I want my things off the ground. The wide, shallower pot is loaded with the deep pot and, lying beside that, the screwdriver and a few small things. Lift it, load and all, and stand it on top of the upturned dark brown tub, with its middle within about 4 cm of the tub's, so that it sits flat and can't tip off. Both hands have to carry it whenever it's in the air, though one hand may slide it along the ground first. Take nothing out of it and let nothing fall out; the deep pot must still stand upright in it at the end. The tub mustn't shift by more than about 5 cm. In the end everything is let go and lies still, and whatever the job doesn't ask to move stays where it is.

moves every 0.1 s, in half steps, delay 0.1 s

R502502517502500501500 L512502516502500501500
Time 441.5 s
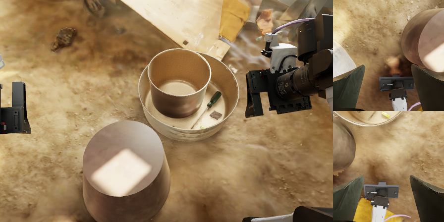C556 R568611330491589544598501518087 L417610309492588547599502515087

R503504536506498502500 L523504531504498499500
R507506566510498503500 L540508558509496498500
R509506585514498504500 L551514573511494499500
R510506610517496505500 L568524595513492497500
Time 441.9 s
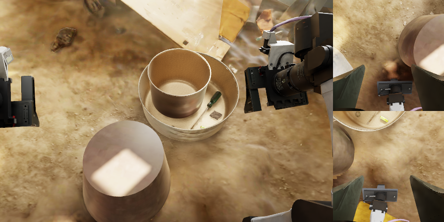C556 R569613337492589545598500518087 L422610316493586551599501513087

R509502629523494506500 L579530608515488498500
R512500644527492507494 L588536621516484496494
R510502650529490508494 L591540625516482496494
R511504654531490508490 L589544627518480496490
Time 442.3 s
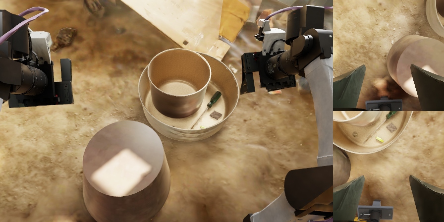C556 R572618358490584553598499519084 L437614336494579561599498513083

R510506651531490508494 L588544629521480497493
R510512650531490508489 L586542628523480498489
R510516650531490508492 L587544626525480498492
R511524646529488508485 L584546628527480499486
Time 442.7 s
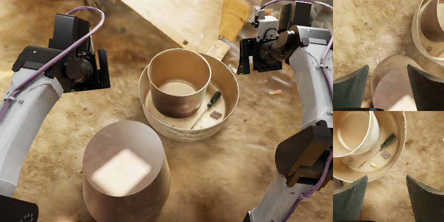C556 R575623381487576563598499522073 L451623356492573568598495517072

R512528642529488508490 L585548626527482499490
R512540636531488508485 L580560620527482499485
R511546629531490508490 L575570615527484499490
R509556606525490509491 L562582595523484500491
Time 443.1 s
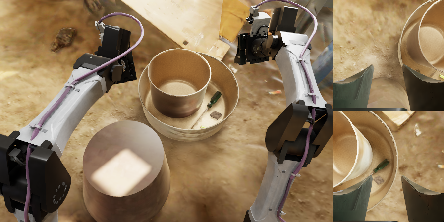C556 R578634409482565574597498526052 L469636380489562578597490521052

R509560589521490508500 L551586580518486501500
R506554562517492507500 L535578555514488502500
R505544545515494504500 L525568540512490501500
R500530523509494504500 L513546522510492501500
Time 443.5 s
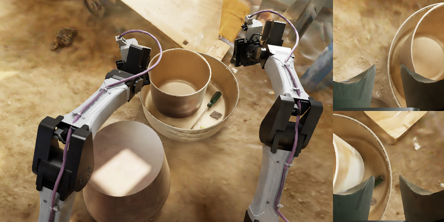C556 R581647423479556580596497528047 L478653393486554583596488524046

R499536510503496505500 L504542507503494503500
R498532506 L502538501
R499524502 L502530499
R499514504 L502522499
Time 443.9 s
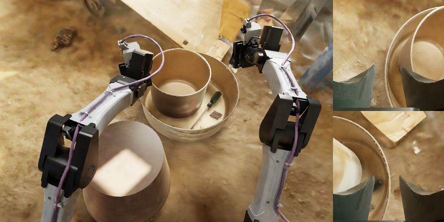C556 R581650424478554581596496529047 L479656395484552584596487526046

R499508504 L505516497
R499508504 L505516497
R499508504 L505516497
R499508504 L505516497
R499506504 L505516497
R499506504 L502516499
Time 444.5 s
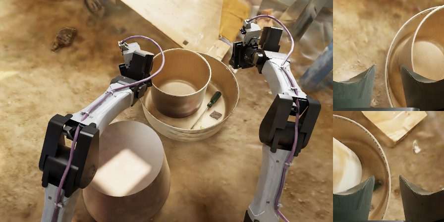C556 R581651424478554581596496529047 L479657395484551584596487526046

R501506504 L500512500
R499506504 L498508499
R499506504
R499506504
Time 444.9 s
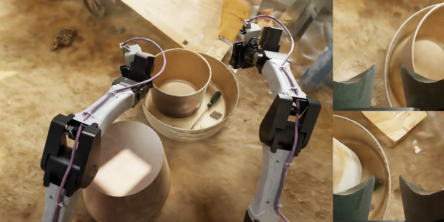C556 R581651424478554581596496529047 L479659395483552584596488527046

R499506504
R499506504
R499508504
R499508502
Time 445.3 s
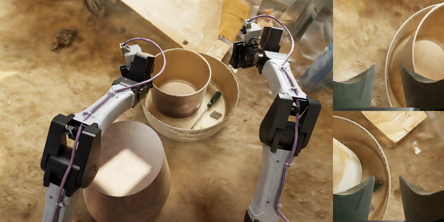C556 R581651425477553581596497529047 L479659395483552584596488527046

R499506502
hold
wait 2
R501514502 L502514501
R503528503 L503526503
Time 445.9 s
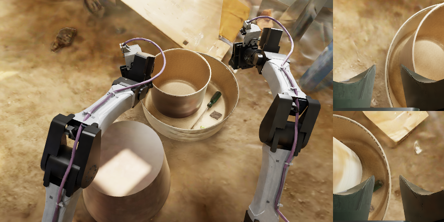C556 R580652425476553581595497530047 L479659395483552584596488527046

R504554501498500501495 L504550501498500499495
R504572499496500501495 L506568500498500499495
R504586499494500500494 L506582500496500501494
R504592499 L509588498
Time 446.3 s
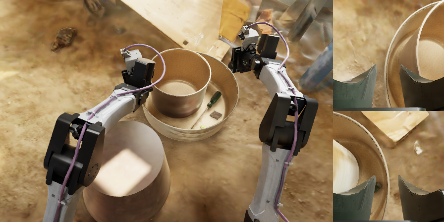C556 R581659426476552582595497530042 L480666396483551585595487527041

R504582501 L506578500
R504570499 L504564499
R502546499 L502542501
R502530499 L504528501
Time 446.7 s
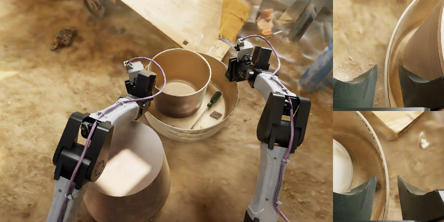C556 R582673426476554581596498529039 L481679396483552584595488527038

R500514500500500500461 L504512501500500500462
R501508498500500500461 L502506499500500500462
R501502498500500500484 L502500499500502500484
R501496498501500498493 L502498499500502500493
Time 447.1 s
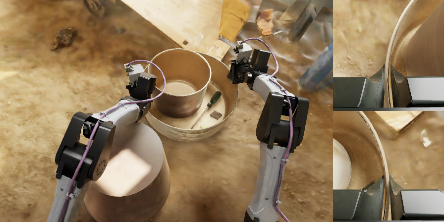C556 R582675426476554581595498530009 L481682396483552584595488527008

R501496498501500498493 L502498499500502500493
R502496499501500498493 L502498499500502500493
R501496498
R501496498
R501496498
R502496499
R502496499
R501496498
R501496498
R502496499
R502498499
R501496498
R501496498
R501480502502500499493 L503482503503502497493
R503464505507500498493 L506466508507502496493
R503432511514500495493 L509436515512502493493
R506400518520500495493 L510408523519502492493
R506354524531500494493 L515362531528502489493
R506308531539500492493 L516318540537500485493
R505258526544500491493 L517268538540500484493
R505208522548500490493 L516218535544500481493
R503162511550500492493 L511168528546502481493
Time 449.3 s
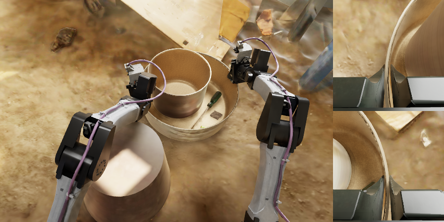C556 R582674426476555580595499530009 L481681395482553583595489528008

R501120502554500491493 L506132524550502482493
R499100489556502492493 L499108518554502483493
R495100474555504494493 L491104510554504485493
R486128451552506497493 L476118489551506487493
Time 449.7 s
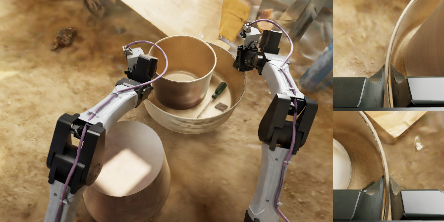C556 R582656425477557579596499529009 L481663395483555582596489527008

R475158429546508498493 L462138471546508489493
R462194403541510501493 L448166445540512490493
R452214386539512502493 L434184429537512491493
R433246362536514505493 L415210407536514495493
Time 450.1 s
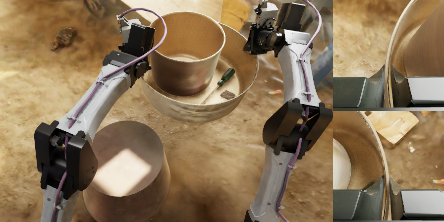C556 R581626416480554582597499524009 L479631391486553584597490522008

R422274347533514507493 L405234390534514497493
R419312338529512508493 L400274376532512498493
R416348339525510509493 L400310368530510497493
R415384345522508510493 L403350367525508498493
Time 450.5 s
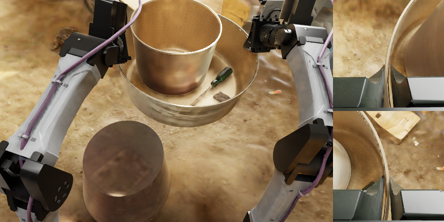C556 R570609395484553583598502518009 L466611377490553584598493516008

R416408349520508511493 L403374367525508500493
R417422352520506511493 L405392365525506500493
R417428354521506514493 L406402363525506500493
R418434356523504516493 L410410364528504503493
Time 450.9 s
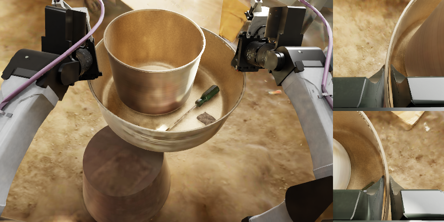C556 R555610372484557581599505516009 L451609357491556582599496514008

R419442361522504518493 L411420367528504503493
R424456372520504520493 L418438379526504505493
R429468384518504519493 L423454391523504506493
R441476404516506519493 L437466411521504506493
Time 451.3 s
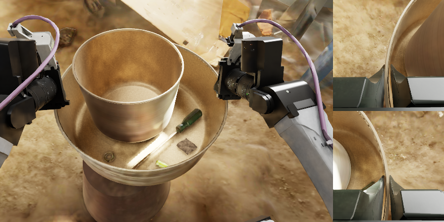C556 R541614351483558580598507516009 L437611336490557581599498514008

R451478419514506518493 L447472428521506506493
R465472437516506519493 L460466448521506506493
R472466449516506519493 L469462461523506506493
R476464458516506519493 L475458469523506506493
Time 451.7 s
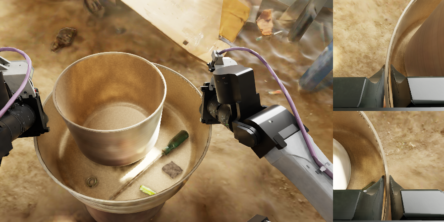C556 R532623339483561577598508516009 L428620324490561579599498514008

R477464463516506517493 L477460471523504506493
R483470471514506516493 L481464478521504508493
R487476478513504514493 L485470488519504507493
R497480489510504511493 L494474498515504504493
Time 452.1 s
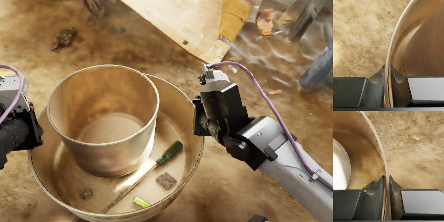C556 R528630334484563576599508515009 L424626319490563577599498514008

R502484494508504508493 L499476504512504503493
R507488498505504505493 L503486505508502502493
R509498498501504502493 L505496505504502501493
R509496498 L503496503
